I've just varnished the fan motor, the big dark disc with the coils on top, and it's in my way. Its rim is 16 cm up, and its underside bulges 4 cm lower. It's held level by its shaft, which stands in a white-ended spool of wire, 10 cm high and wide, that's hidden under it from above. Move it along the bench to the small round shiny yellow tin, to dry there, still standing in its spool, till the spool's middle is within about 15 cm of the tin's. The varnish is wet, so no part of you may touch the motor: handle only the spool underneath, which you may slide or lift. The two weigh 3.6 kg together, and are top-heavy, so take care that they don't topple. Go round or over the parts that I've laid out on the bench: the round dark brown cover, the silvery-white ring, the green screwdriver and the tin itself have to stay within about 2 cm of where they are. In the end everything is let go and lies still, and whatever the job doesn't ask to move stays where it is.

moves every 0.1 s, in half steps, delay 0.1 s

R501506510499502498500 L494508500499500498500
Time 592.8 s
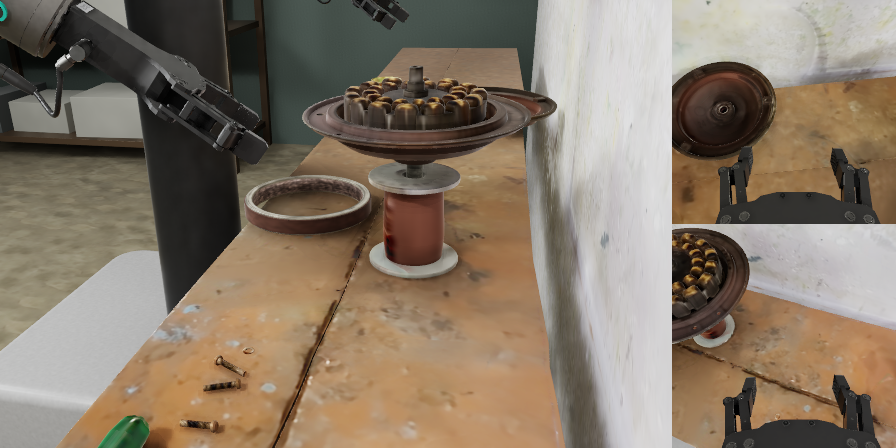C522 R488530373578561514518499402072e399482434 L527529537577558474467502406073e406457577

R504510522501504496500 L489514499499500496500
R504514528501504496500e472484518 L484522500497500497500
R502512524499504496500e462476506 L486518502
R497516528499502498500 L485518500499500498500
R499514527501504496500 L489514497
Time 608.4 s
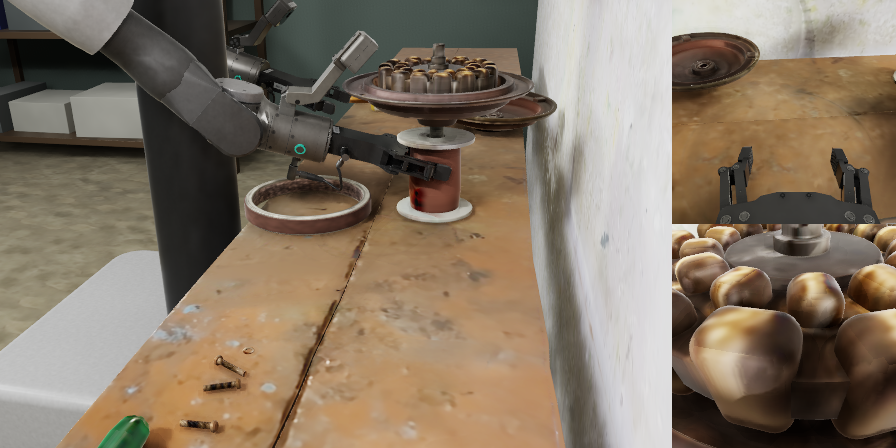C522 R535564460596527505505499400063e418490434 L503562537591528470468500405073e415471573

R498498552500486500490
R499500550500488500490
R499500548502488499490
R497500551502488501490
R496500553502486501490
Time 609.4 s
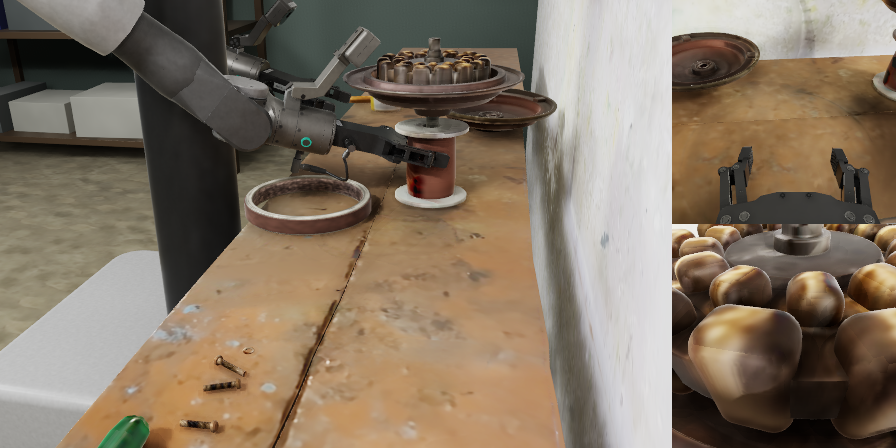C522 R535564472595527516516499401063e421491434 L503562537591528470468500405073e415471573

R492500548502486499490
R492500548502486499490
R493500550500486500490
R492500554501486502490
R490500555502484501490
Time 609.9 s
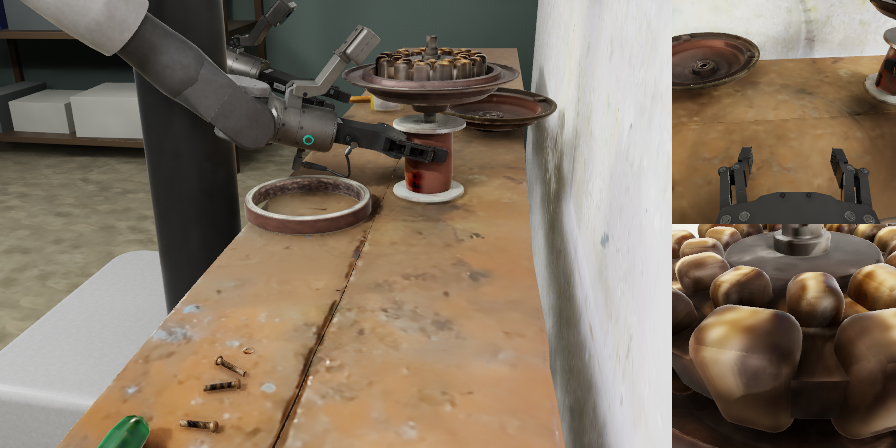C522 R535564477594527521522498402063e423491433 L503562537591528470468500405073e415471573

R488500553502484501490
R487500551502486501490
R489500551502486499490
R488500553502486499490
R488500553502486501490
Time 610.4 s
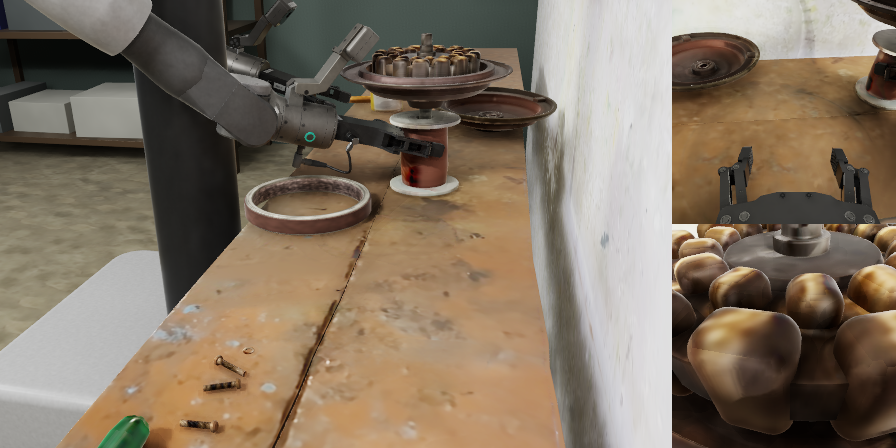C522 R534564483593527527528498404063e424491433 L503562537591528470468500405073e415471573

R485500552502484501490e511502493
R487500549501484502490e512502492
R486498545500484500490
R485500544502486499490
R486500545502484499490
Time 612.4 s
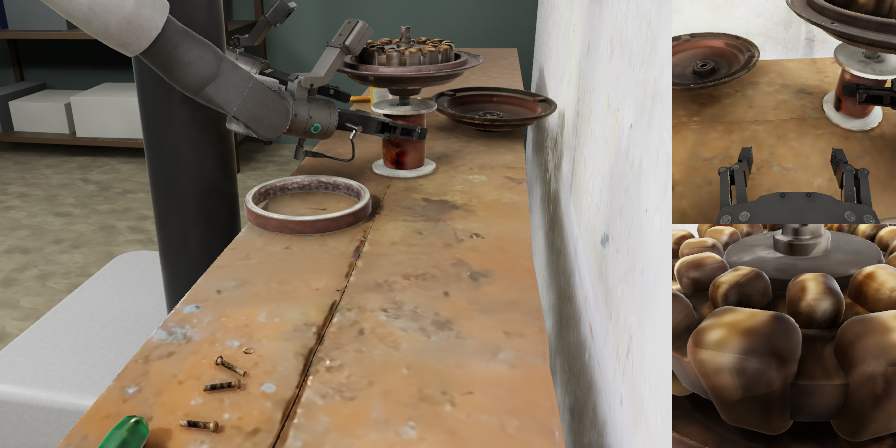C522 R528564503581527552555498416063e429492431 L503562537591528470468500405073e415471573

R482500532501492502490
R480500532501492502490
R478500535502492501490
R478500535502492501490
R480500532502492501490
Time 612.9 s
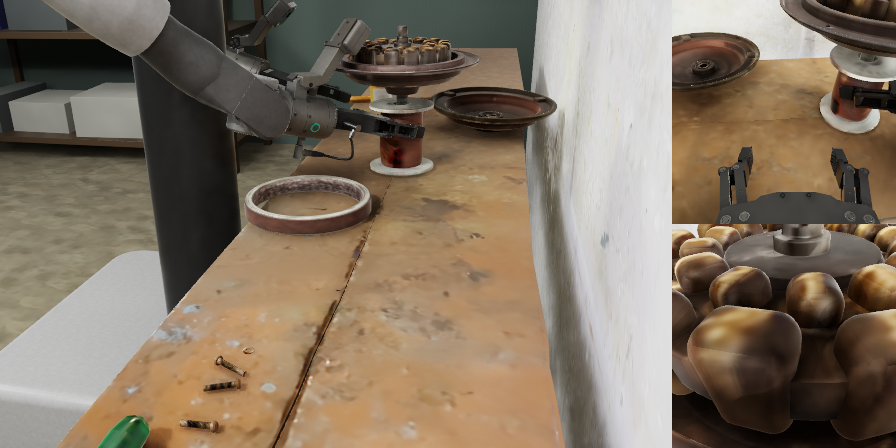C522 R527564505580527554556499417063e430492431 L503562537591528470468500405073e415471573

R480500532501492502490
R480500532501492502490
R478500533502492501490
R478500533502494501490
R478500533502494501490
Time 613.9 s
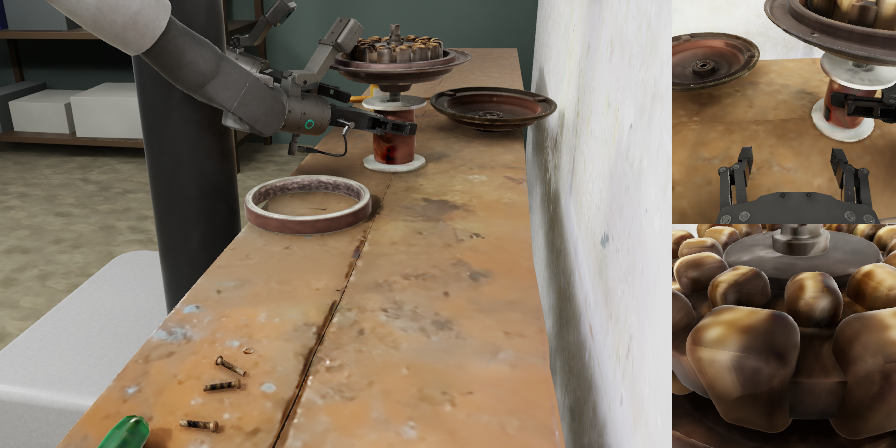C522 R525564510580527554557499418063e430492432 L503562537591528470468500405073e415471573

R486500518502494499490
R488500518
R488500518
R488500518
R488500518
R488500518
R488500518
R488500518
R488500518
R488500518
R494500508501498502514
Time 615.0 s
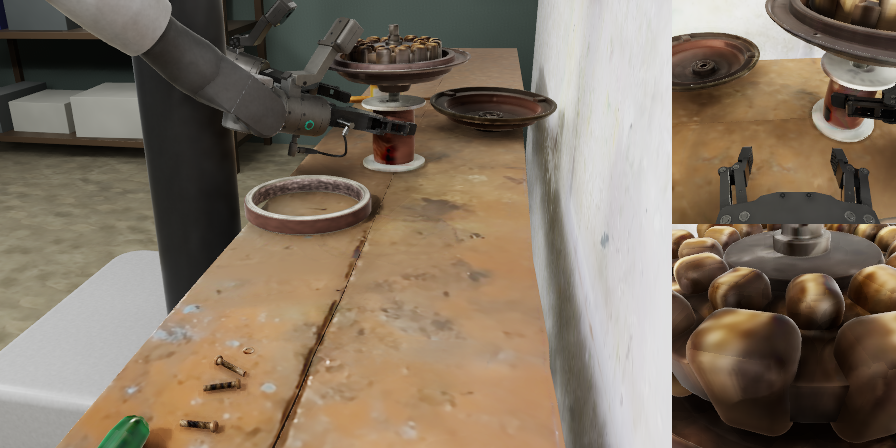C522 R525564510579527555557499418063e431492432 L503562537591528470468500405073e415471573

R498500501501500502510
R498498501500500500508
hold
R490500492
R479498485
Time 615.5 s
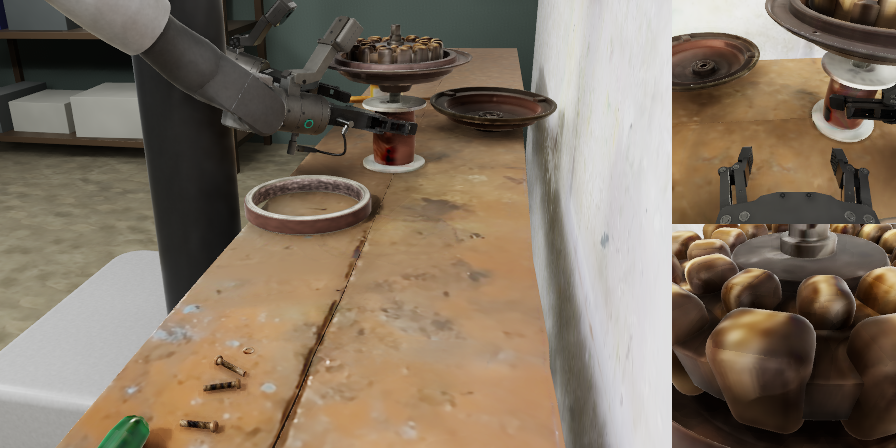C522 R524564510579527554557499418072e430492432 L503562537591528470468500405073e415471573

R474500482
R482498488
R482496488 L497500497
R477496485 L496500493
R474498482 L497502490
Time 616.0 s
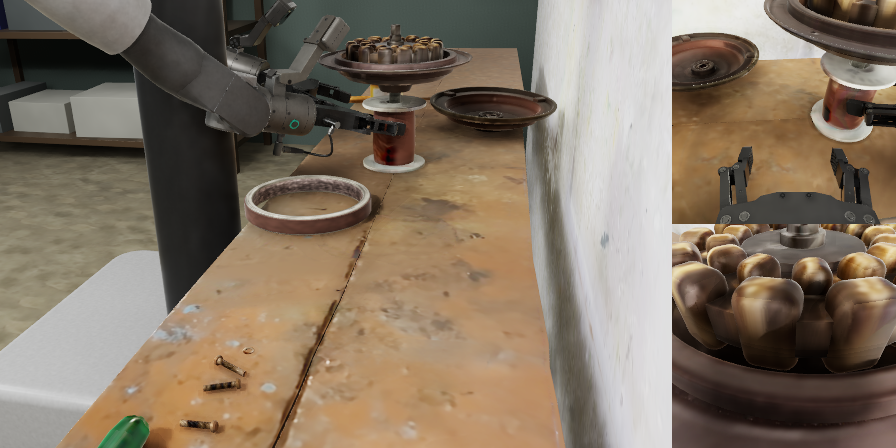C522 R519563506579527554557499418072e426491428 L503561536591528470468501405073e415471572

R475496484 L497502490498498501500
R477494484 L497502490
R475494484 L497502488
R477496485 L497500490
R479494483 L497500488499498498500e505504503
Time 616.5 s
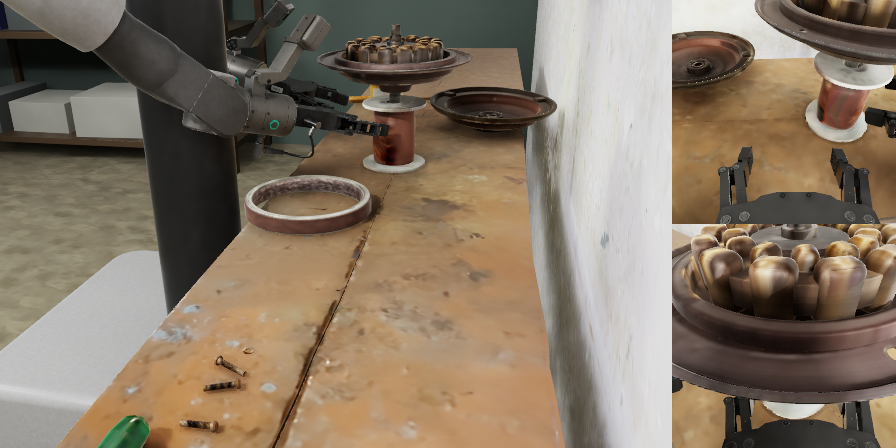C522 R513562502579527555557499418072e420489423 L502562533591528470469500405073e414472571

R480494481 L496502485e506504500
R480494481 L495502481
R478492481 L496502485500498500500
R478492481 L495502483
R480494481 L497502482
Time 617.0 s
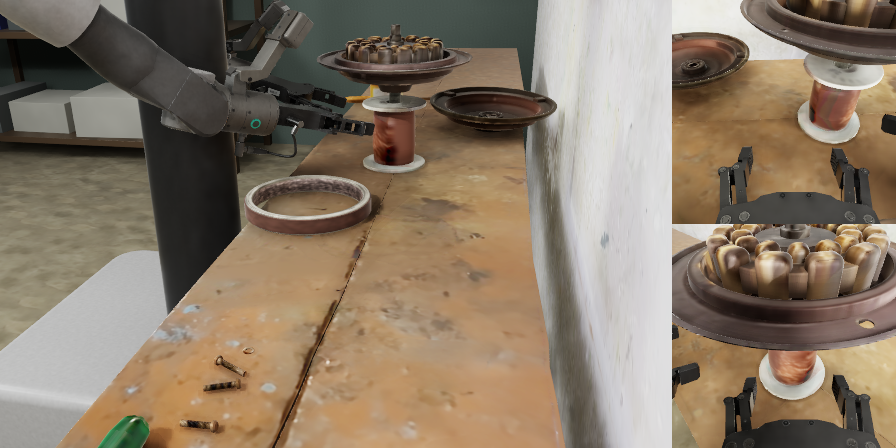C522 R507560497579527555557499418072e416487418 L501562529592527472471500404073e415472569

R486496485 L497502490e506504507
R487496483e482492495 L497504488501498502500e508504508
R484494480e479490491 L495504483
R483496476 L494502479500498500500
R481494476 L497502482
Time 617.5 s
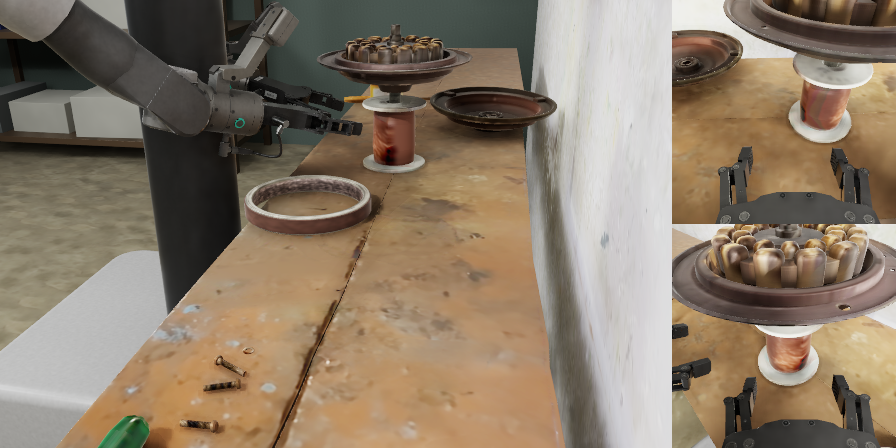C522 R503559493579527554557499418072e412484415 L500563526592528473472500404073e415473569

R481494476 L497502482
R481496476 L495502483500498500500e509506502
R489498484 L494502487e511506509
R491498482 L495502483
R488496478 L496504485500500500500
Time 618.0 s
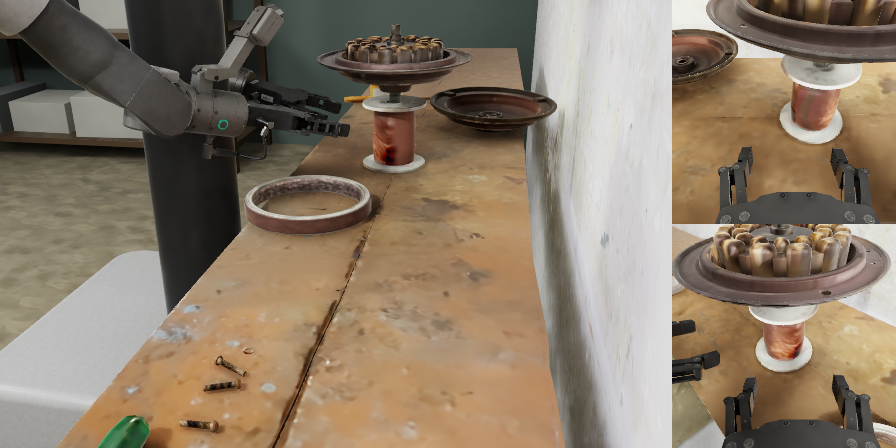C522 R499558488579527555557499418072e409482412 L499563522593527475474500403073e416474567

R485498475 L496504485
R488496478 L498502486
R490496480 L499500488500498500500e510506506
R491498482 L497502488e513508509
R489498484 L496502486
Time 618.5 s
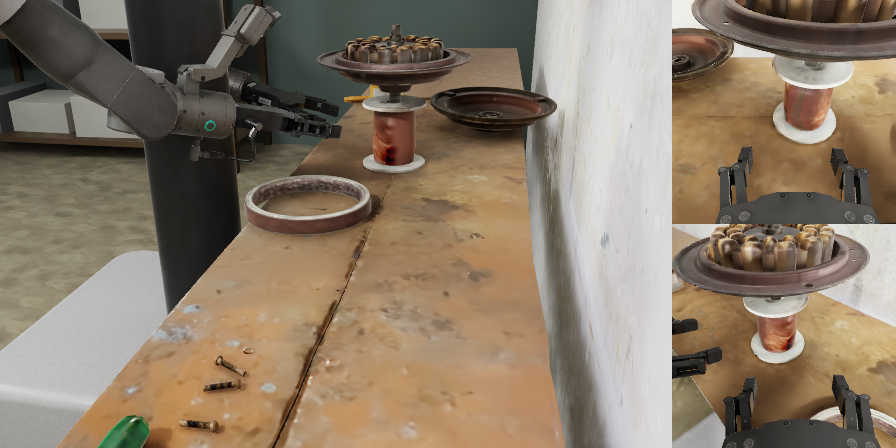C522 R496557483579527554557499418072e407479408 L499563519593527476475500403073e417475566

R491498484 L497502490
R494500487 L498502494500498500500
R495500489e490496501 L498502492
R493500489e490496501 L498500492e511506509
R495498491 L498500494e514506515
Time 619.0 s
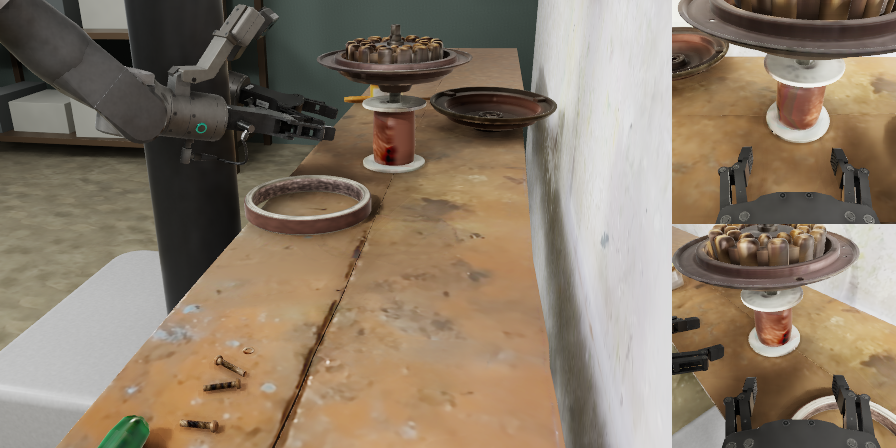C522 R494557479579528554557499418072e406477406 L498563517594527478477500403073e418476565

R498498492 L498502492
R497500490 L498502494
R495500489 L498502494
R495500489 L498502494
R495500491 L498502494
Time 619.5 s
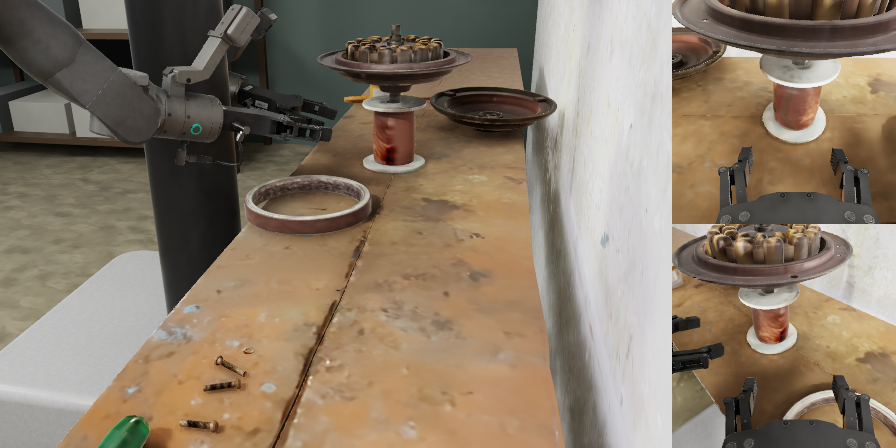C522 R493556477579527554557499418072e405476405 L498564516593527477476500403073e419477567

R497498490 L498502494500498500500e510506508
R495498491 L498500494e513506509
R495498491 L498500492
R495500491 L496502495
R497500490 L498502494
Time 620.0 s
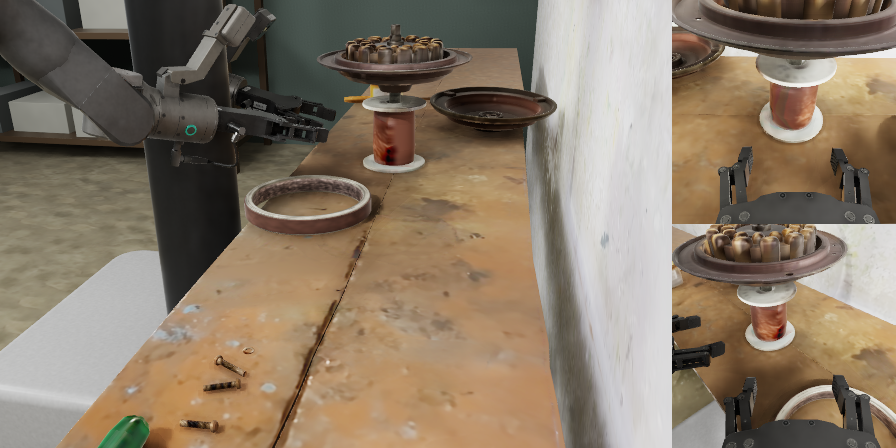C522 R492556475579527555557499418072e405475404 L498564514594527478477500403073e421478567

R498500492 L499500496
R499500496
Le507502509
Le507502509
hold
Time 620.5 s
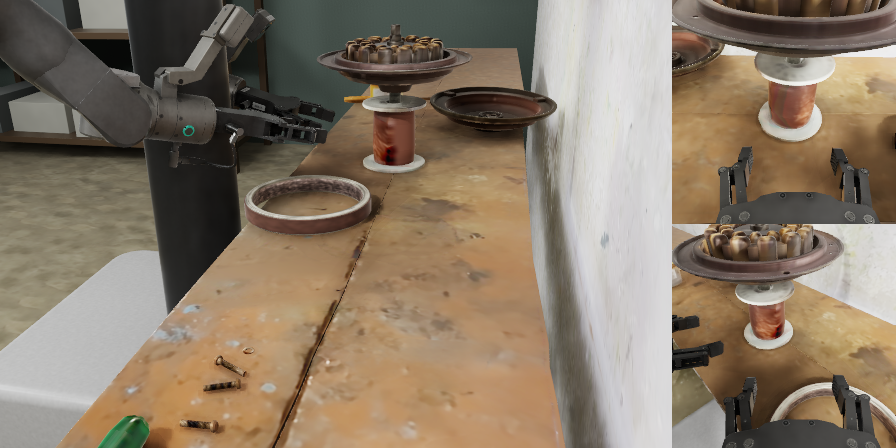C522 R492556475579527555557499418072e405475404 L497564514594527478477500403073e422479567

hold
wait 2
L527502493
L554502485
L573494480
L572496482
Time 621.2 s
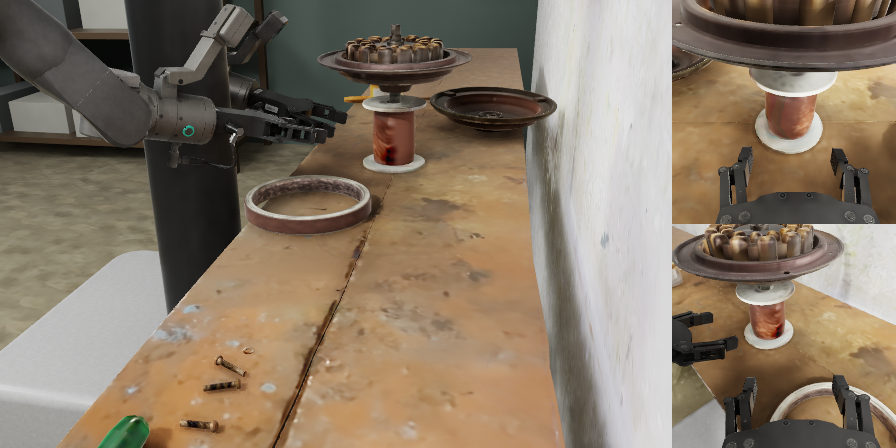C522 R492556474579527555557499418072e405475404 L506564511593528478477500403073e425480567

L551496488
L543496490
L541500491
L541496491
L533498491e522510506
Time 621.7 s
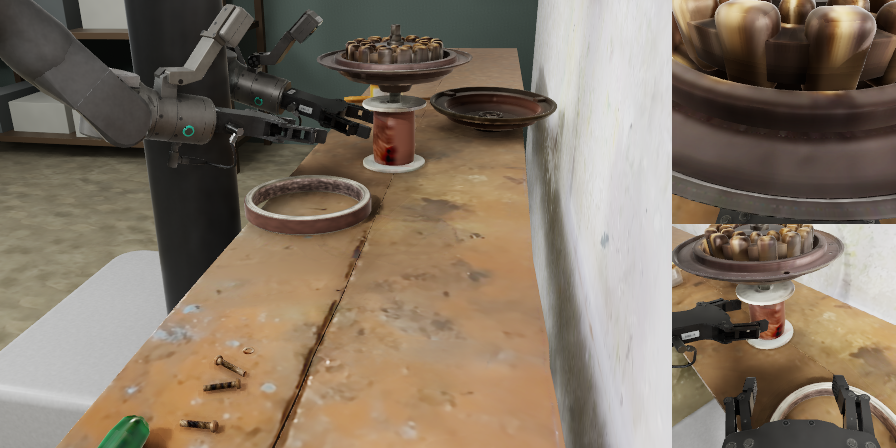C522 R492556474579527555557499418072e405475404 L518564509593528478477500403073e430484566

L521498494e519506507
L517498493
L515500496
L515500496
L514500496
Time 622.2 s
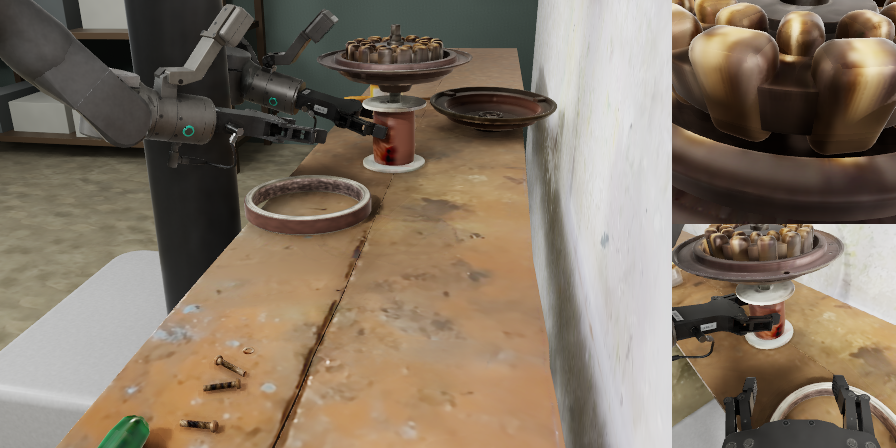C522 R492556474579527555557499418072e405475404 L522564508594527478477500403073e433485566

L514500496
L512500497
L512500499
L508500498500500500477
L504500499500500500477
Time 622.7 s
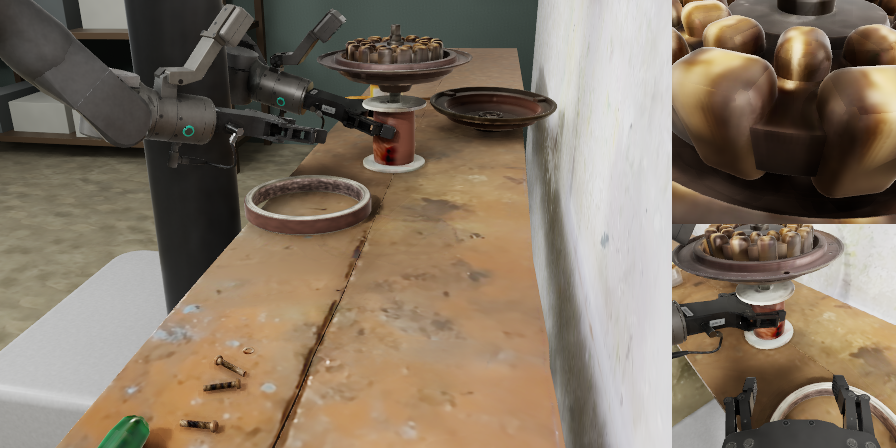C522 R492556474579527555557499418072e405475404 L525564507594527477477500403069e434486566

L500500500500500500486
L501500502500500500487
L501500502501500502487
hold
hold
hold
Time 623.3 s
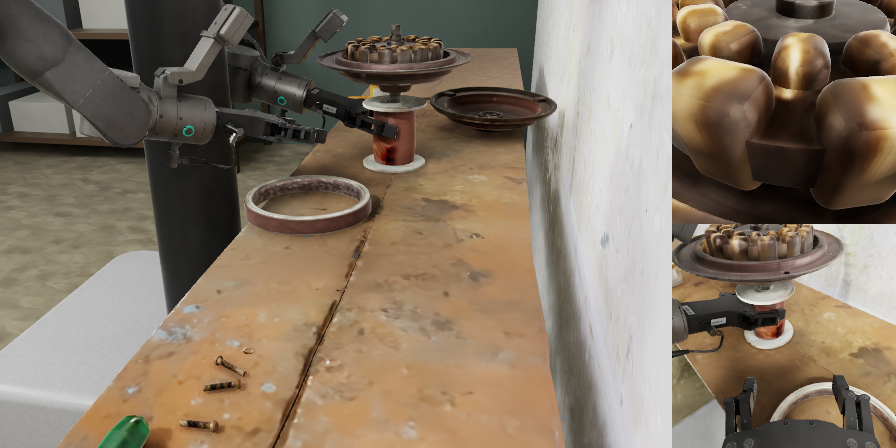C522 R492556474579527555557499418072e405475404 L525564507593528477476500403064e434486566

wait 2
L501500504
L502500508500496500490
L504500514500494500490
L505500519500492500490
L507500527500490500490
L509502533502486499490
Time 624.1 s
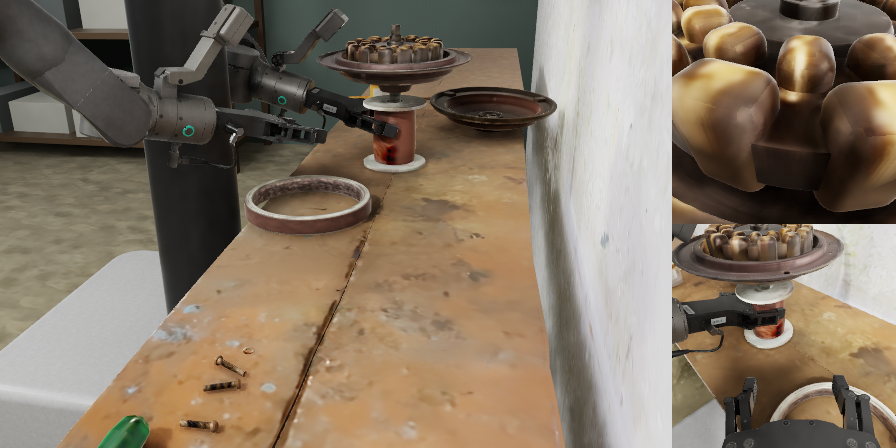C522 R492556474579527555557499418072e405475404 L525564508594528479478499402064e434486566

L511502539502484499490
L511502541502484499490e507502502
L509502541502484499490e508502506
L509502539502486499490
L508502535500488500490
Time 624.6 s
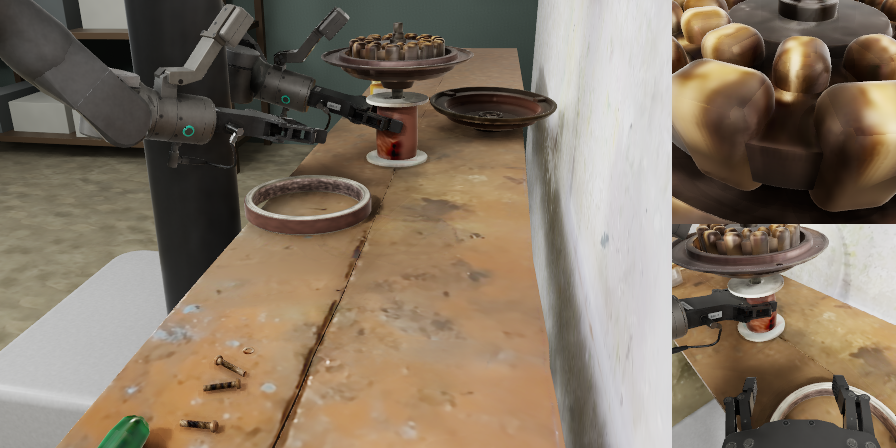C522 R492556474579527555557499418072e405475404 L527564514595528490489500401064e434486565

L507502540500486500490
L508502545502484499490
L506502546502482499490
L505502540502484499490
L502502539502486499490
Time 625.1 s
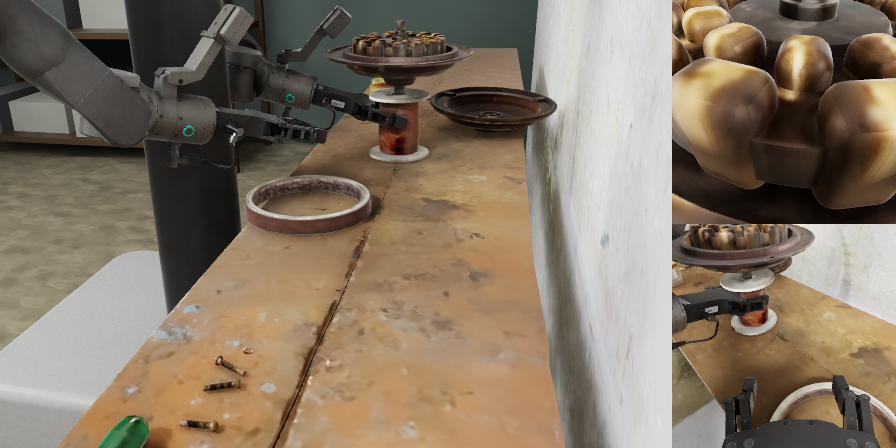C522 R492556474579527555557499418072e405475404 L528564520596528498498500400064e434486565

L502502539500486500490
L501502541500484500490
L501502541502484501490e508502506
L501502541502484501490e509502510
L502502537502490499490
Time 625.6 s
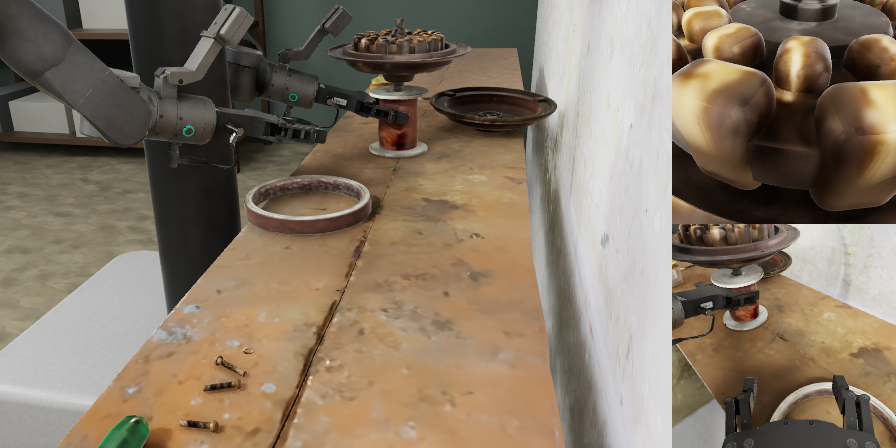C522 R492556474579527555557499418072e405475404 L528564528596528510510500401064e434486564

L501502535502492499490
L500502539502492499490
L499502542502492499490
L498502544502492499490
L498502544502492501490
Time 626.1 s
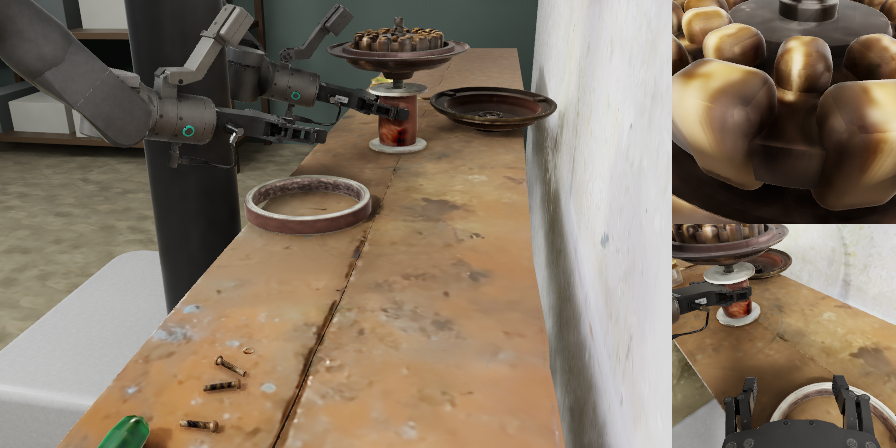C522 R492556474579527555557499418072e405475404 L528564533595527513514499401064e434485566

L497502542502492501490
L498502540500494500490
L498502540500494500490
L497504542502494501490
L498504544502494501490
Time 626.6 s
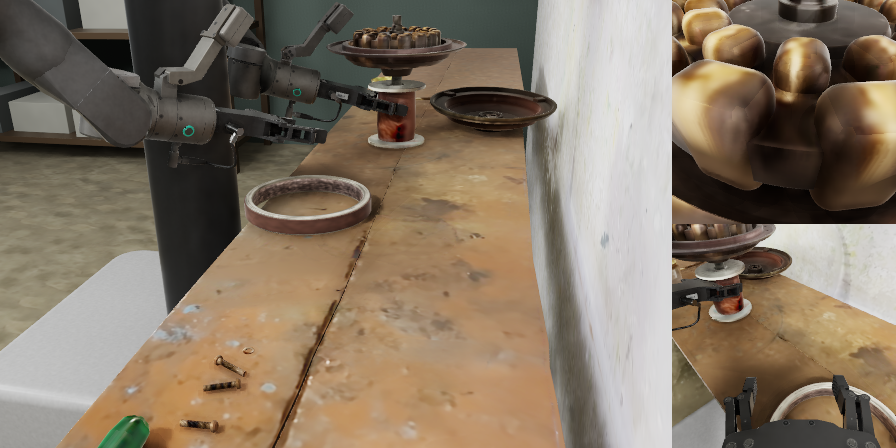C522 R492556474579527555557499418072e405475404 L528563539595527515516499401064e433485569

L497504542
L495504543
L496504545
L496504545502494501490
L496504545502494501490
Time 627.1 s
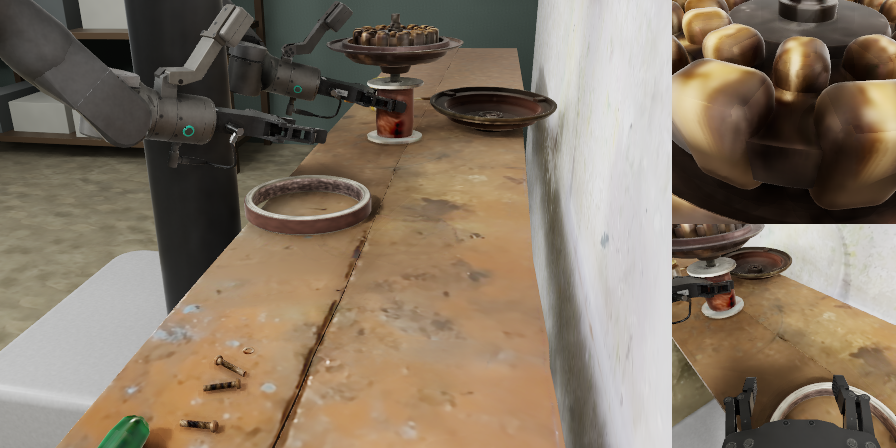C522 R492556474579527555557499418072e405475404 L528563546595528516517499401064e433483573

L496504545
L494504545
L494504545
L495504543
L495504543
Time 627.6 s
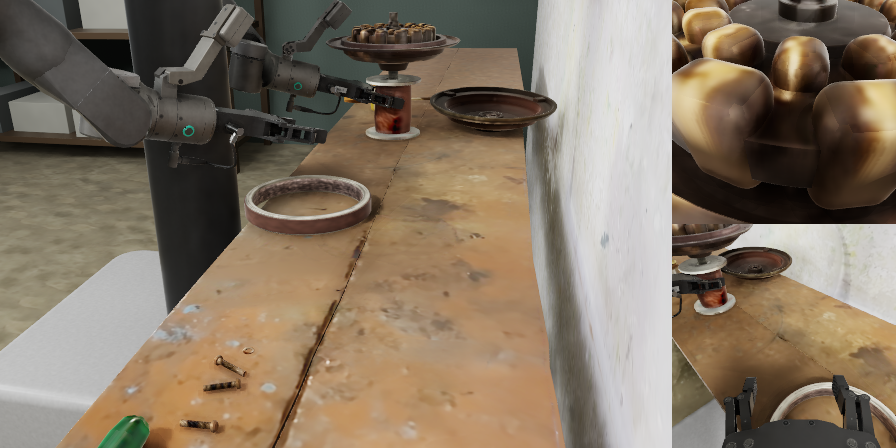C522 R492556474579527555557499418072e405475404 L527563551595528516517498402064e433482576

L496504545
L494504545
L494504547
L496504545
L495504543
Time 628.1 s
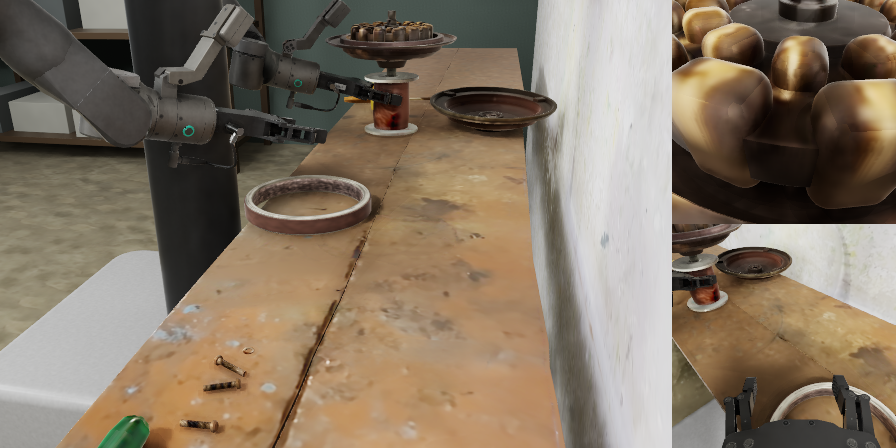C522 R492556474579527555557499418072e405475404 L527563558595528516517498402063e433480579

L495504543
L495504543
L495504536
L496504532
L496504530
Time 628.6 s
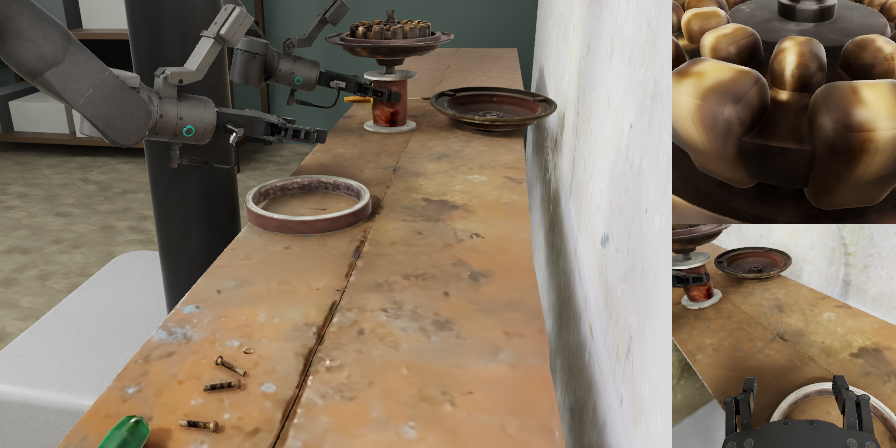C522 R492556474579527555557499418072e405475404 L527563563595528516518498402063e433479582

L494504533
L496504530
L496504530
L495504528
L495504526
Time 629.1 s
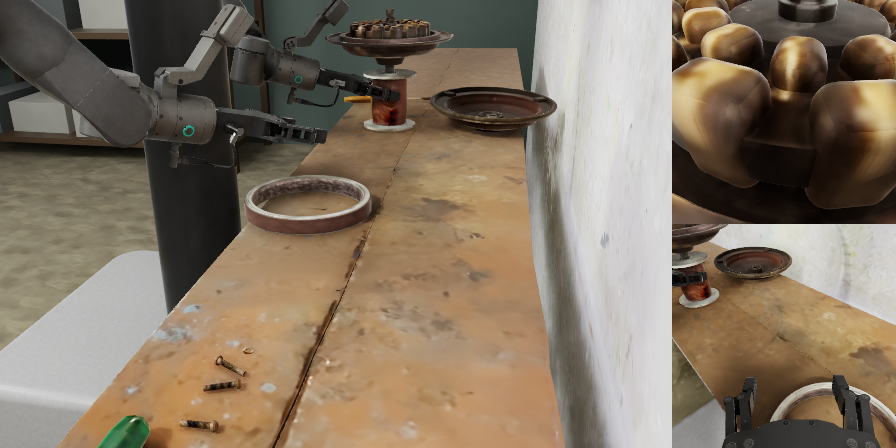C522 R492556474579527555557499418072e405475404 L527563566595528516517498402063e433478583

L496504524
L498504521
L497504519e493500496
L497504519e492500494
L497504519
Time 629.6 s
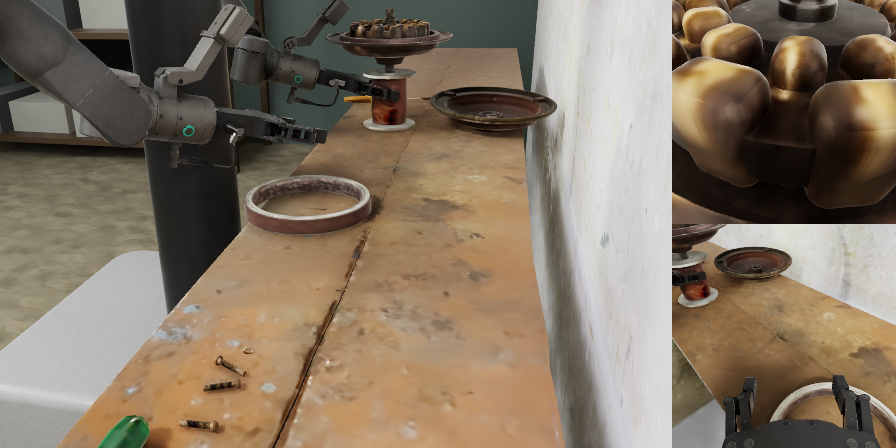C522 R492556474579527555557499418072e405475404 L527563566595528516517498402063e433478583

L497504519
L497504519
L497504519
L497504519
L497504519
L497504519
L497504519
L498504509504498501514
L500504500504500501511
L500502500500500500508
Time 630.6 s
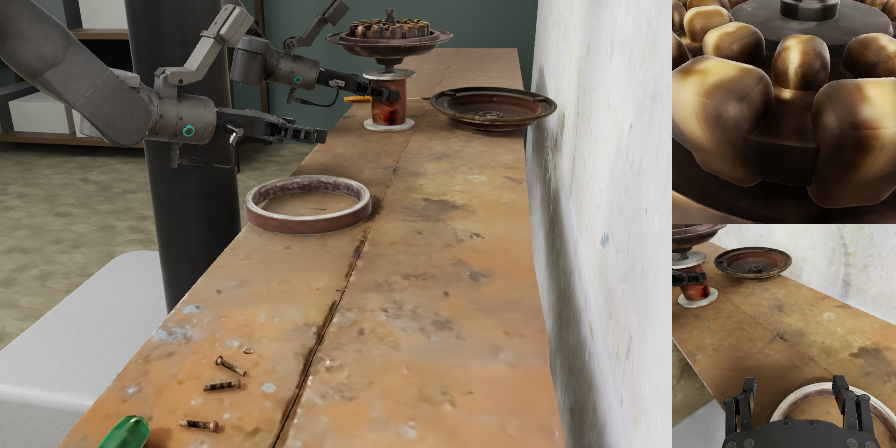C522 R492556474579527555557499418072e405475404 L526564566595528517518500402068e432478583

hold
L479502493
L460502490
L437504488
L430502486
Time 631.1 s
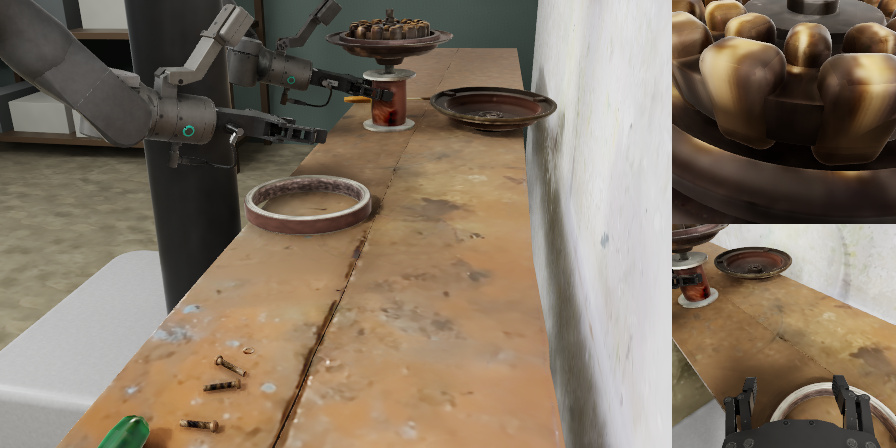C522 R492556474579527555557499418072e405475404 L520563566595526517518499402072e430477582

L434504485
L460504490
L467500493e473490487
L467496493e471490485
L465498495
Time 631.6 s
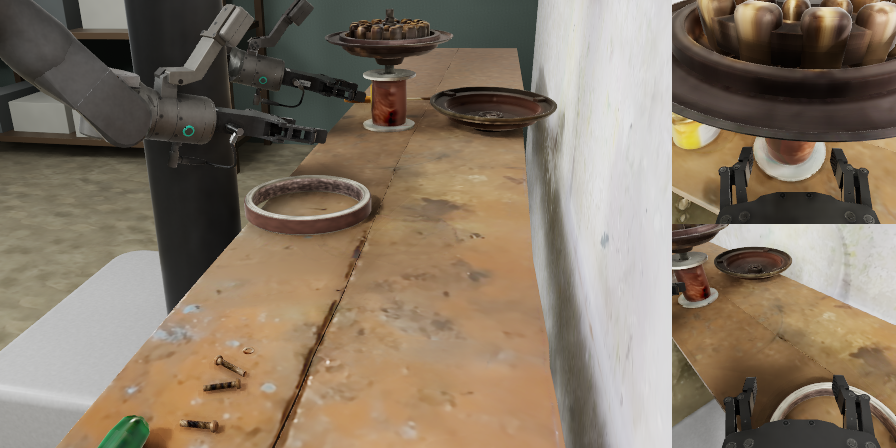C522 R492556474579527555557499418072e405475404 L510563564595527517517500402072e424475580

L474498495
L478498494
L482498495
L484498496
L484498496
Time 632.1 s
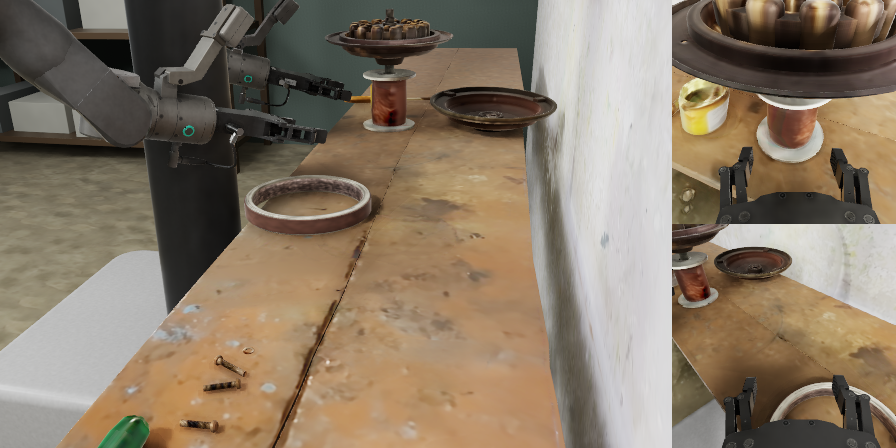C522 R492556474579527555557499418072e405475404 L505562563595527517518500402072e420473578

L484498496
L484498496
L490500494e487496489
L495500495e489498489
L496502499
